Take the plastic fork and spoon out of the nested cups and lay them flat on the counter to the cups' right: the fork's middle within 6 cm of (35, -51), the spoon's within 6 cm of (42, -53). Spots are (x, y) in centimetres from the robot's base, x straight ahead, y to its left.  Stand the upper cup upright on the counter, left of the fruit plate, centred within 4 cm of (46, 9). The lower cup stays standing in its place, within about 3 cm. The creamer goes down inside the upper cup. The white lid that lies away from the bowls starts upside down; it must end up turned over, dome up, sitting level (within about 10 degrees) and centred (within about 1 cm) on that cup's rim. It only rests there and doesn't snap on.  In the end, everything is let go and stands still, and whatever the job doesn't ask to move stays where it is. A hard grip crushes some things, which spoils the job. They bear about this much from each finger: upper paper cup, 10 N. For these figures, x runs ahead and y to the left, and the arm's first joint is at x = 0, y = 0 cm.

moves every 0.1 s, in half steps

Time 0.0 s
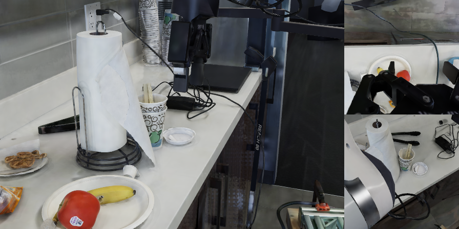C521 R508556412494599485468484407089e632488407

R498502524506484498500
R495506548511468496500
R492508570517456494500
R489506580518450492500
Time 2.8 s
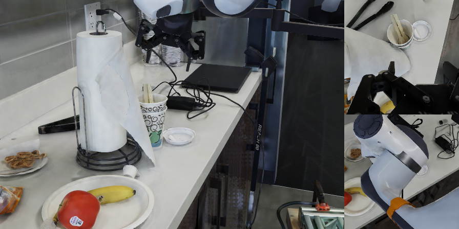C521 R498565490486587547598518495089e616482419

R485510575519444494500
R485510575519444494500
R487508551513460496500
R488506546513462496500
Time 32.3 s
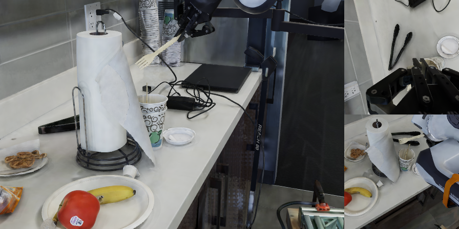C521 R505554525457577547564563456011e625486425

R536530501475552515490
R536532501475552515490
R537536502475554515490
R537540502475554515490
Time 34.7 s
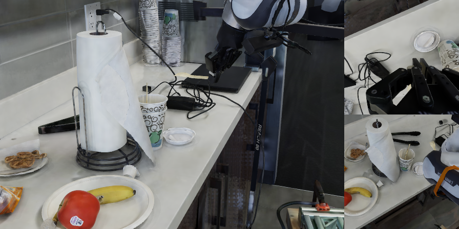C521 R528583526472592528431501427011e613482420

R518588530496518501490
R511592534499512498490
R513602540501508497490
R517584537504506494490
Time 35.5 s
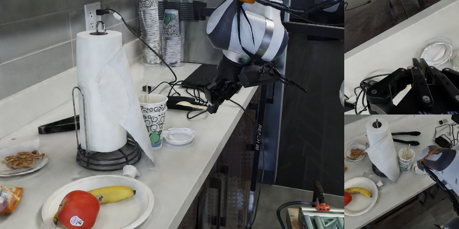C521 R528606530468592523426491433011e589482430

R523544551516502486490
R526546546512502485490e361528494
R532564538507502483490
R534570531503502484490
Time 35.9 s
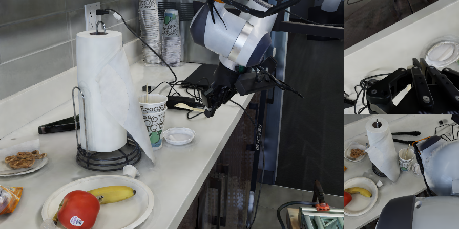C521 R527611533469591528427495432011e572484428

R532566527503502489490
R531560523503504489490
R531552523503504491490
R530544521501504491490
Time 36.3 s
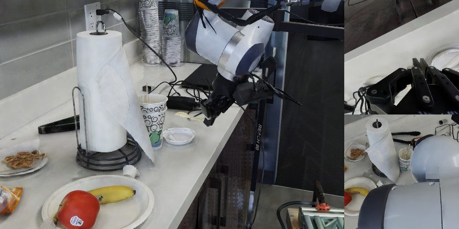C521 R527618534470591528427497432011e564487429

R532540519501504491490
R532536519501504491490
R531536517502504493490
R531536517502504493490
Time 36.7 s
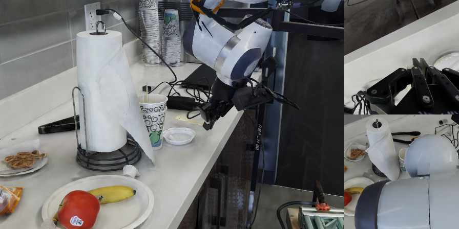C521 R526621534470591529427497432011e560489431

R533532516502504493490
R535526516499504492490
R534522514499504492490
R534518514500504494490
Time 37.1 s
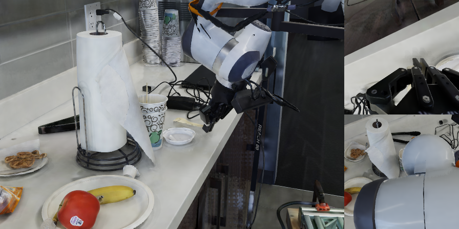C521 R526622535470591529427498432011e558490431

R534518514500504494490
R534518514500504494490
R531516511500502494490
R520510508
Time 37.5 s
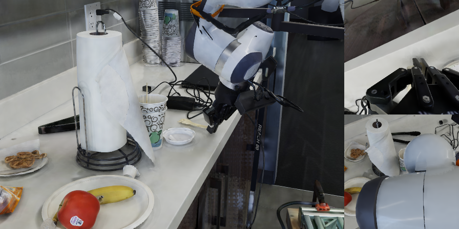C521 R530624536472592529426499433010e558491432

R509506503
R502504499
R501502497
hold
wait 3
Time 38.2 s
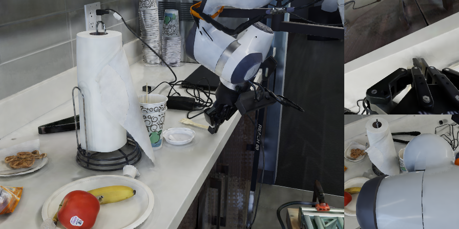C521 R530624537473592529426499433010e557491433

hold
hold
hold
hold
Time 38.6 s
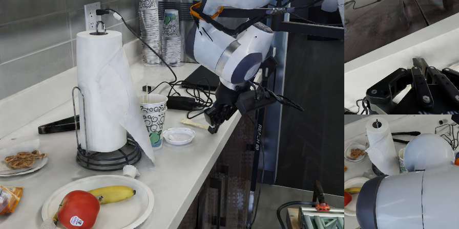C521 R530625537473592529426500433010e557491433

hold
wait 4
R501500497500502500514
R501500497500502500509
R501500497500502500508
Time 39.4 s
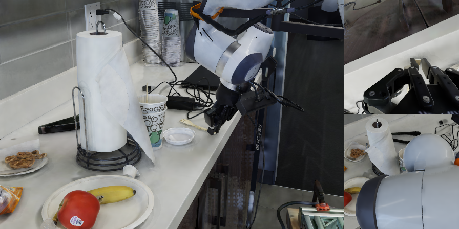C521 R531625536474592529426500433019e557491433

hold
R497496503
R497496503
R497496503
R497496503
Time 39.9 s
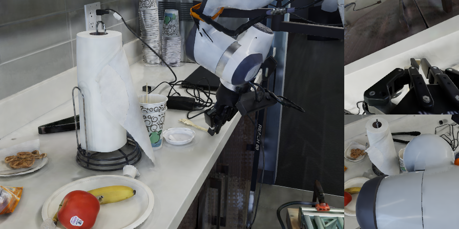C521 R531625536474592529426500433019e557491433

R497496503
R496496501
R506456487502498499540
R517416475502496499540
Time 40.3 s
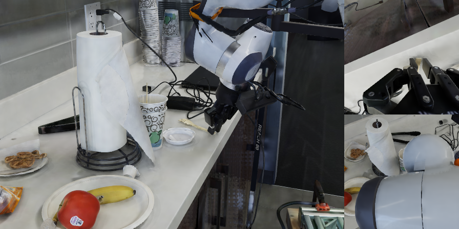C521 R532623537476592530426503433027e559490432

R505400458506484498540
R495412447504478501540
R485440436501476504540
R480462435499474504540
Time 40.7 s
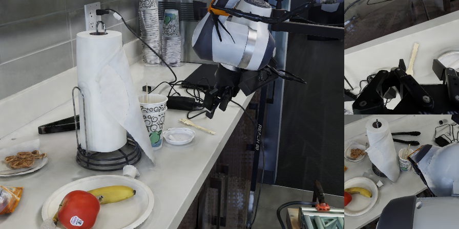C521 R532610534480592533433511426063e576483428

R483472442499476504531
R479460444503468501522
R478446448507462496512
R479434450510458492500
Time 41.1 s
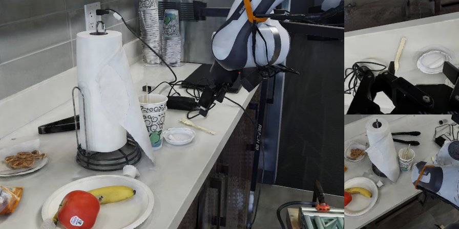C521 R526604527476591533448516416089e593481428

R482436453511456488500
R489442455509454484500
R493452460510454480500
R495460466509454478500
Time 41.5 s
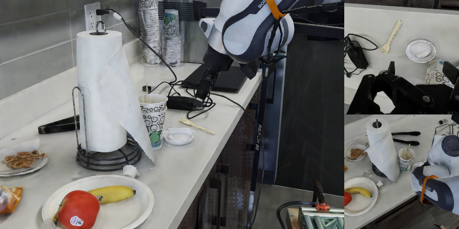C521 R520594521474590534469526408089e602480424

R498466475511452475500
R501472483513452475500
R501474491513452475500
R501474496514452472500
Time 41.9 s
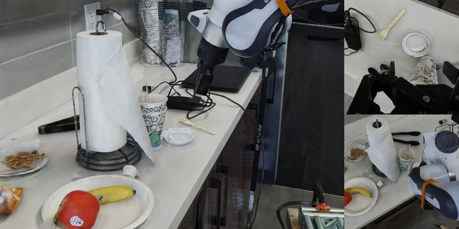C521 R516589518473590536494535407089e606481422

R499474496514450472500
R494474496514450472500
R492476494514450472500
R492476494514450472500
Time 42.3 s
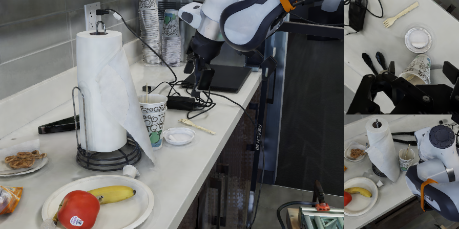C521 R512584517473589537521543412089e608481421

R491476497514450472500
R491476497514450472500
R493476498514452472500
R493476498514452472500
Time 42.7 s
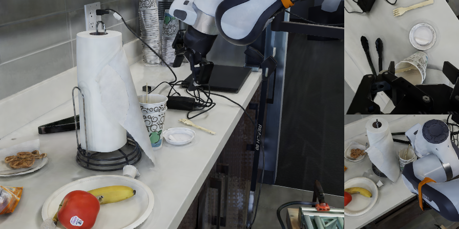C521 R507580515473588539545547425089e609481422

R493480498514452472500
R494482500514450472500
R494484502514450472500
R495488504514452472500
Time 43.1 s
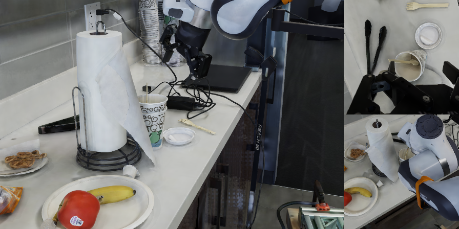C521 R503576514471587540567548443089e609481423

R496492506514452472500
R496494508514452472500
R497498509514452472500
R497500511514452472500
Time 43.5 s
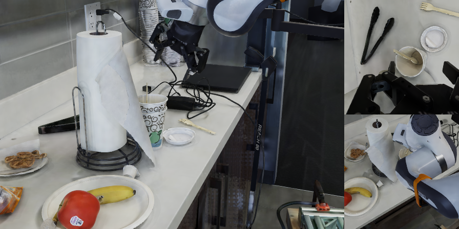C521 R499574514470586541582545465089e609481424

R498504513516452472500
R497506516516452472500
R496510518516452472500
R494512519516452472500
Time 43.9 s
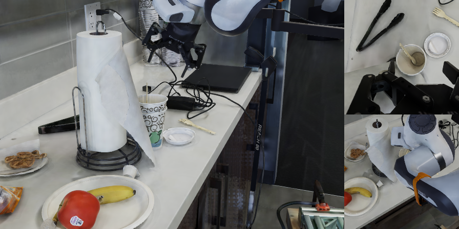C521 R496573513468586540592539491089e609482426

R492514522516452472500
R493514523518452471500
R491514524516454473500
R491512524516456473500
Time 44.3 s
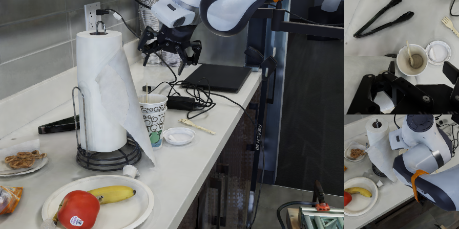C521 R493573514467586540594529516089e607482428

R495512523514466478500
R495512523514466478500
R493512523514464478500
R496510525513468481500
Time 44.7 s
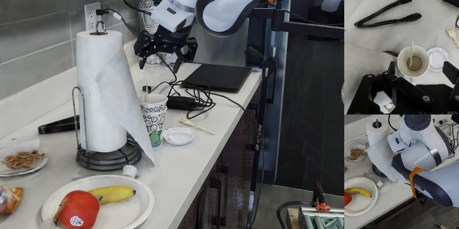C521 R491574514467586539592520535089e605482429

R501510523508480487500
R505510521505490490500
R508510518504494492500
R508510518502496493500
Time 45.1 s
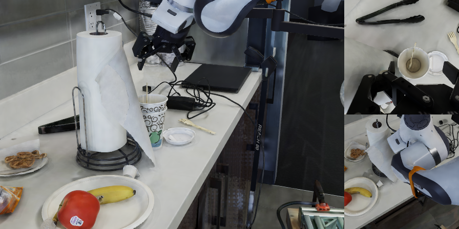C521 R490574515466586539590516541089e604482430

R510510518502498493500
R510508516
R505504509
R501502504
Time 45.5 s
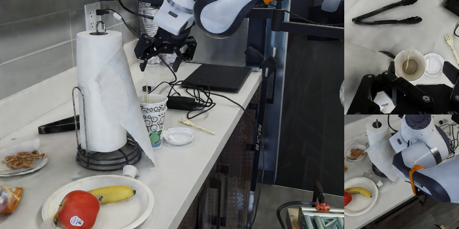C521 R491575517468586540590514542089e603482430

hold
hold
hold
R503500497
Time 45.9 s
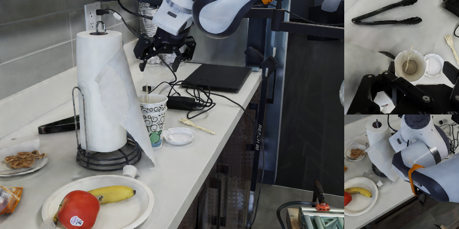C521 R491575517468586540590514542089e602482430

hold
hold
hold
hold
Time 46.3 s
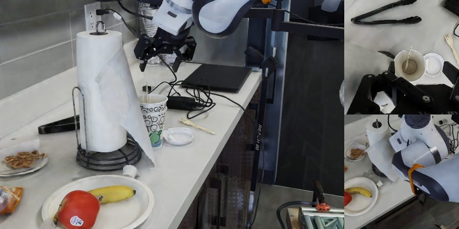C521 R491575517469586540590513541089e602482430

hold
hold
R485518511504508505460
R473534522509514508460
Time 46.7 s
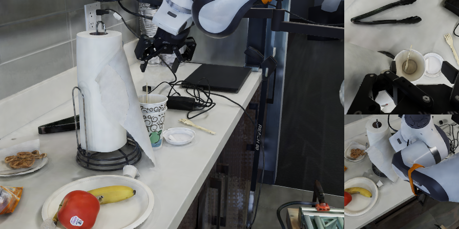C521 R491575518469586541590514541080e601481429

R465544529511518509460
R467554532510516505460
R472554530508512504460
R477546531505510503470
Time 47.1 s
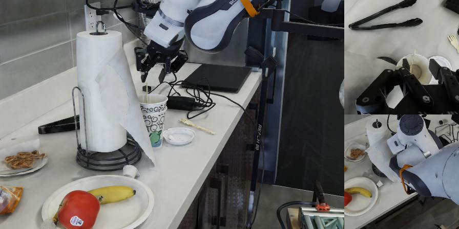C521 R487582520469584544592515535042e590481428

R480536530505506503480
R484526528507504502490
R485520526507502502500
R489518525507502502500
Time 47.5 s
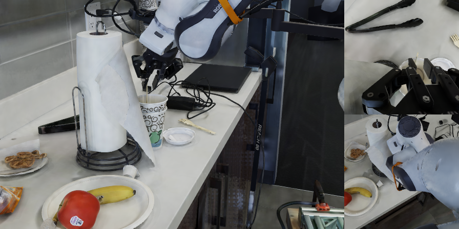C521 R485585522470584545593516533026e582481426

R489518523506500500500
R491518522506500500500
R491514518
R492510513
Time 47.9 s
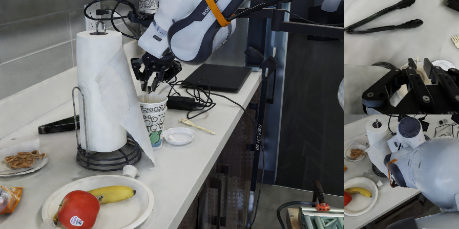C521 R485588524470584545593515533026e577482425

R492506509
R494504508
R494502508
R494502506
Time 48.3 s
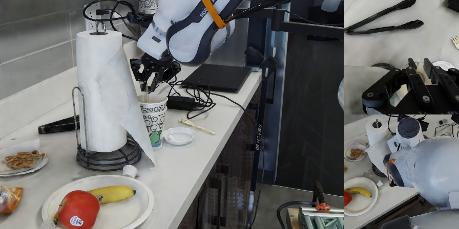C521 R484588525470583546593515533026e575482425

R496504506
R499504504
R501504504
R503502503
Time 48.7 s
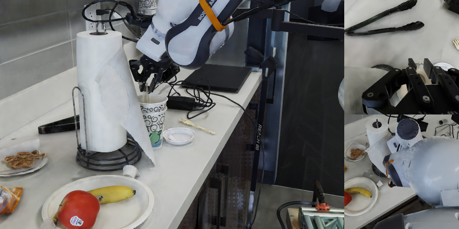C521 R483588525470583547593515534026e574483424

hold
hold
hold
hold
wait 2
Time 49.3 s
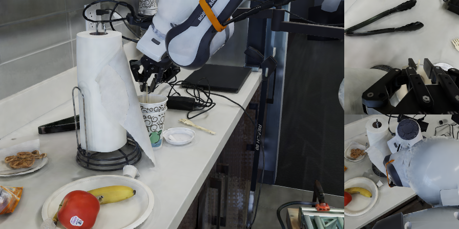C521 R484589526470583548593515534026e574483424

R499498498498500501474
R499498498498500501474
R501498497498500501478
R501498497500500500487
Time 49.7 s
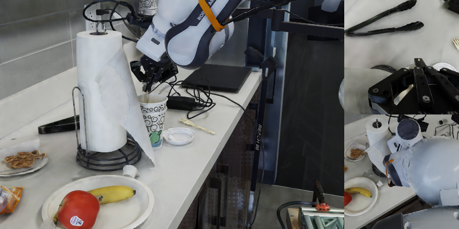C521 R483589526470583547593515533003e573483424

hold
hold
hold
hold
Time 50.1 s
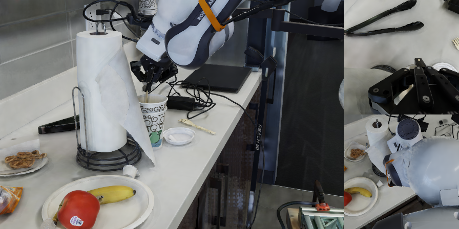C521 R483589526470583547593515533003e574483424

hold
hold
hold
hold
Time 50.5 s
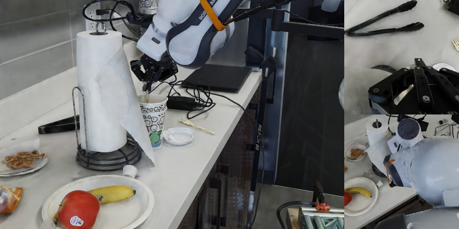C521 R483588526469582548593515534003e574483424

R501504497
R501504497
R501504497
hold
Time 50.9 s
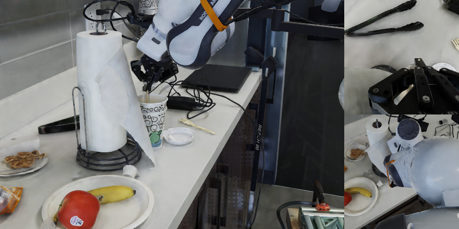C521 R484588525470583548593515533003e574483424

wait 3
R500482500
R501466502
R503448501
R501436504
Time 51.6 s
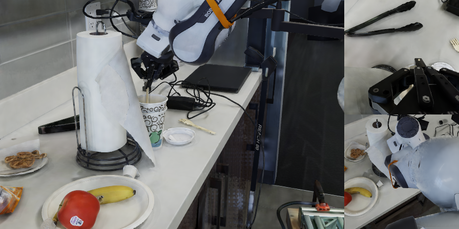C521 R484585525470583548593514533003e578482425

R503418503
R505406503
R504394501
R503388497
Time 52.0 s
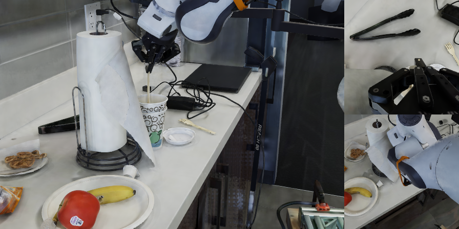C521 R485574526470583547593515533003e589481428

R503384497
R506384500
R504416501
R503448503
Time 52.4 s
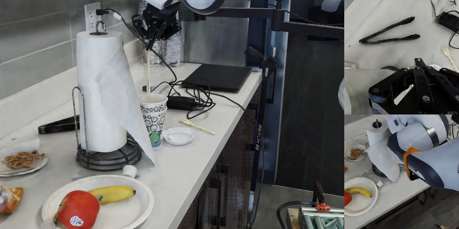C521 R485559525469583546593517533003e599481429

R503476503
R501490504
R499492504
R497492505
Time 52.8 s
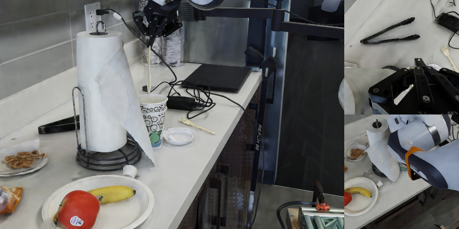C521 R486558525469583546593517533003e601481429

R497494505
R500496506
R500498506
R498500507
